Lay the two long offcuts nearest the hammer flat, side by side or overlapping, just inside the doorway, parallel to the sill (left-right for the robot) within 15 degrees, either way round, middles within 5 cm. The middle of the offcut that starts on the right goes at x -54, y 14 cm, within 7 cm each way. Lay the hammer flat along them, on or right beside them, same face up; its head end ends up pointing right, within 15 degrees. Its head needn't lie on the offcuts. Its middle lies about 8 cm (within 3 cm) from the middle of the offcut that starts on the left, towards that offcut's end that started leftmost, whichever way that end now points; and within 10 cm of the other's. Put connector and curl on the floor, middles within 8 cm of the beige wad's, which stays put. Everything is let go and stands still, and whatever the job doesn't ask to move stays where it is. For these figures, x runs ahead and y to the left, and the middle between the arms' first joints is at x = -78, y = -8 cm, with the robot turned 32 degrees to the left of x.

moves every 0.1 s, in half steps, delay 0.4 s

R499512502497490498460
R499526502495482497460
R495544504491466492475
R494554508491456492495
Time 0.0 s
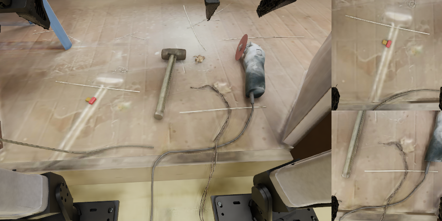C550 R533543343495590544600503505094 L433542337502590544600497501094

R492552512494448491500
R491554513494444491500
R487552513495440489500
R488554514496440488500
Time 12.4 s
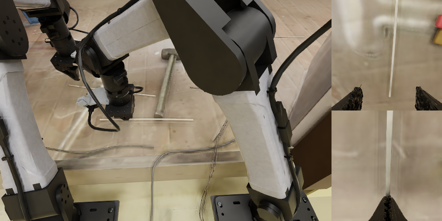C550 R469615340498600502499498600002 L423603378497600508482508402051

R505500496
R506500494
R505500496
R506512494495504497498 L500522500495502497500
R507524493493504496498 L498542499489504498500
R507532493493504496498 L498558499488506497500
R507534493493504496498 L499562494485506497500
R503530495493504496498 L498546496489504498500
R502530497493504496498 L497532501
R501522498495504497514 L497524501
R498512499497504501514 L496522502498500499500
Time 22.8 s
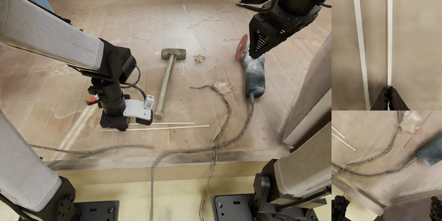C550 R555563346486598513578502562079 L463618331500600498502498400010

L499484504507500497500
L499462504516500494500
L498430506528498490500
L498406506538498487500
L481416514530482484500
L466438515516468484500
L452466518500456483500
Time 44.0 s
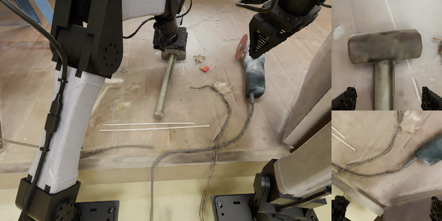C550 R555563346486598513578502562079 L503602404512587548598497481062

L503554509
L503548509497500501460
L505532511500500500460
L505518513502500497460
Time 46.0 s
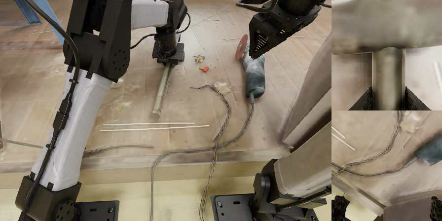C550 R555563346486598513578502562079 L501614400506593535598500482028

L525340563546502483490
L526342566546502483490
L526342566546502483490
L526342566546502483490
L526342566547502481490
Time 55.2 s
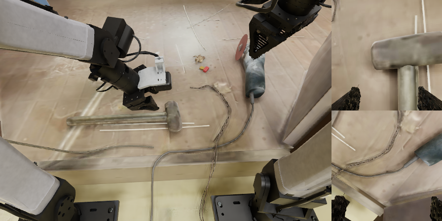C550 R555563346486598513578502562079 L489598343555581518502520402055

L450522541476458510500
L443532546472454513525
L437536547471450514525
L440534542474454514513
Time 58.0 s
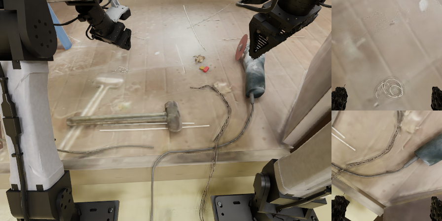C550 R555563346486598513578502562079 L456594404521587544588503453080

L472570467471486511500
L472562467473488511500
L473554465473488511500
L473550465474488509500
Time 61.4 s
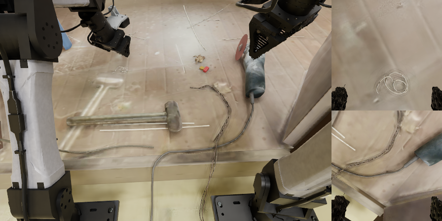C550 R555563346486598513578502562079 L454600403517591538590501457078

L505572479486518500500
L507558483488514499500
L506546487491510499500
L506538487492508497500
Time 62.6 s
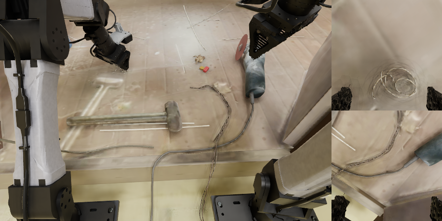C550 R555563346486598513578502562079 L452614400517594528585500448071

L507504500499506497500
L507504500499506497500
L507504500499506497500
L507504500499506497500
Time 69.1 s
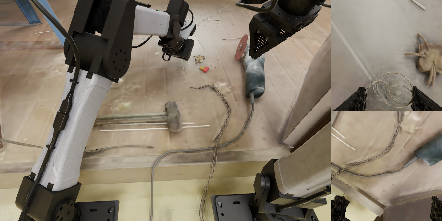C550 R555563346486598513578502562079 L515611411532578554588497452044

L499522504499494504490
L499518504501494503516
L496518499498494503516
L495518497498494503515
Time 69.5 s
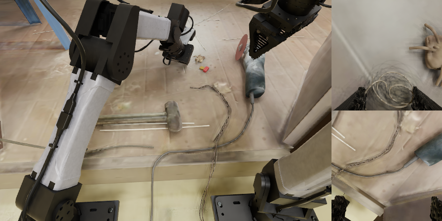C550 R555563346486598513578502562079 L515617411531579552588497453044

L497514498498494503500
L497512498499494502500
L497512498499494502500
L497486498502494501500
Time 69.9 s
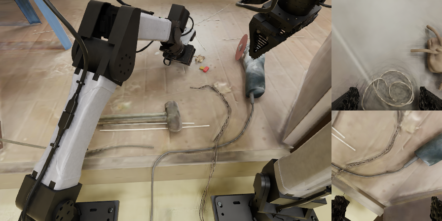C550 R555563346486598513578502562079 L515617412531579552588497453058

L497460498506494499500
L496422495511494498500
L494382494516494494500
L479352464515492496500
L483362472515492496500
L470358451512490496500
L466386443508490498500
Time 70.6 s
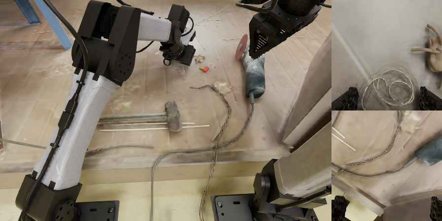C550 R555563346486598513578502562079 L515617411531579552588497453059

L456414422499488502500
L456420422499488502500
L467432442502488501500
L465438438502488501521
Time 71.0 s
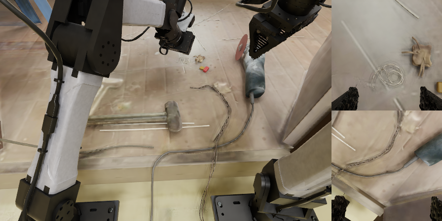C550 R555563346486598513578502562079 L512600406532576556589497454059

L462442431501488503521
L453444415498488503512
L461442433501490503500
L461442433502490501500
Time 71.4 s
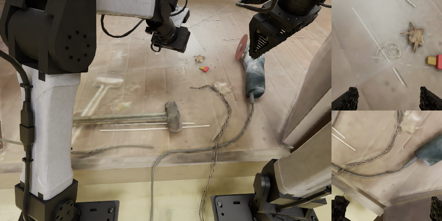C550 R555563346486598513578502562079 L506592396529578555590497457064

L457450428501490503500
L448458412497488505500
L457460428498488503500
L457458428498488503500
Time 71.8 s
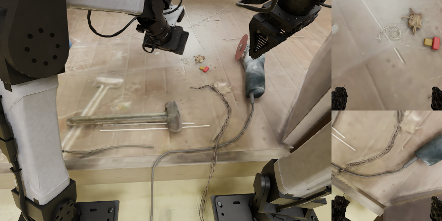C550 R555563346486598513578502562079 L502587387527580554591497459080

L456462422498488503500
L449468408495488504500
L456470422497490505500
L455468424498490503500
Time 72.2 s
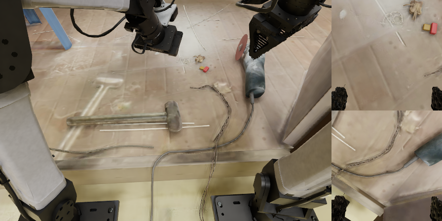C550 R555563346486598513578502562079 L496582377525581553592497461080

L453472420497488505500
L445474407494488506500
L453476423497488505500
L453476423497490505500
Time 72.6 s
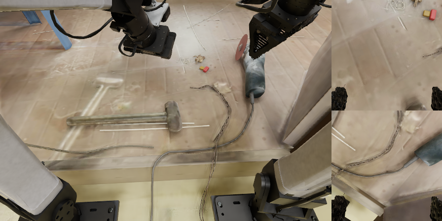C550 R555563346486598513578502562079 L491578367523582552593496464080

L449482418494488506500
L445484410493488507500
L454484425494490506500
L458488433496490507500
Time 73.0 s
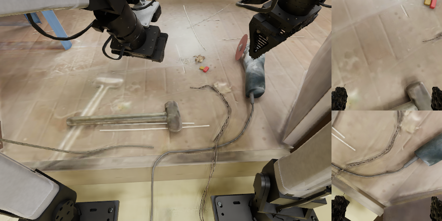C550 R555563346486598513578502562079 L486573357521583551594496467080

L463496441494490506500
L463500441494492506500
L465498445496492507500
L468496452498492506500
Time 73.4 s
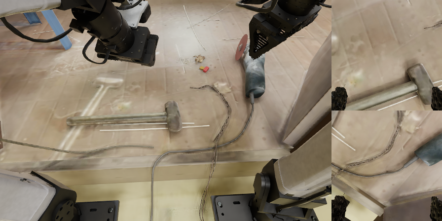C550 R555563346486598513578502562079 L481569348520585549595496469080

L474500463498492506500
L476502467498492506500
L475502469499494504500
L475500466499494504500
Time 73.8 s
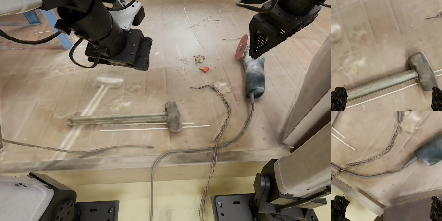C550 R555563346486598513578502562079 L478568342518586547596496471080

L475498466501494503500
L475498466499492504500
L476502472499492504500
L480504477499494504500
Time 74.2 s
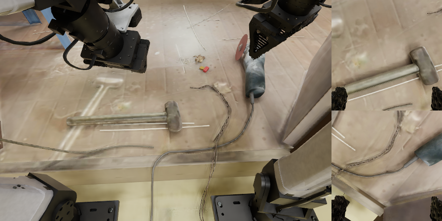C550 R555563346486598513578502562079 L476568339517587546596497472080

L482504480501494503500
L483504482502494504500
L482502483502494504500
L482502483502494504500
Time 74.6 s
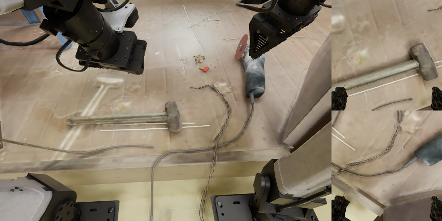C550 R555563346486598513578502562079 L475567337517587546596496472080

L482502483502494504500
L482502483502494504500
L482502483502494504500
L486502485
L491502492
L497502498
hold
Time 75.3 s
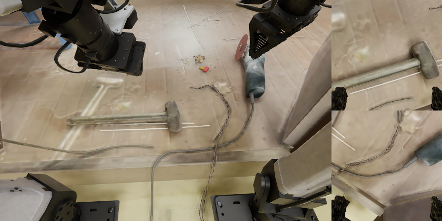C550 R555563346486598513578502562079 L474567336516587546596497473080

hold
hold
hold
hold
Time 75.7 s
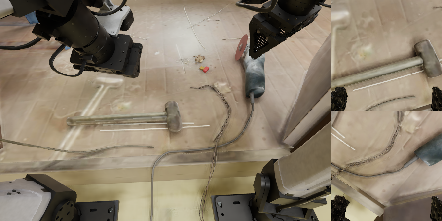C550 R555563346486598513578502562079 L473567335514587547597498475080

hold
hold
hold
hold
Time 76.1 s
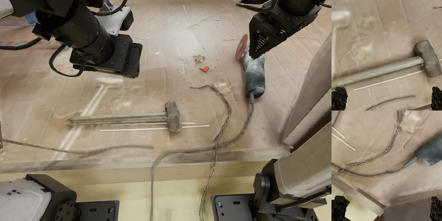C550 R555563346486598513578502562079 L473567335514587547597498475080

hold
hold
hold
hold
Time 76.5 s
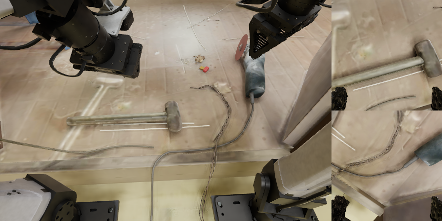C550 R555563346486598513578502562079 L473567335514587547597498475080

done
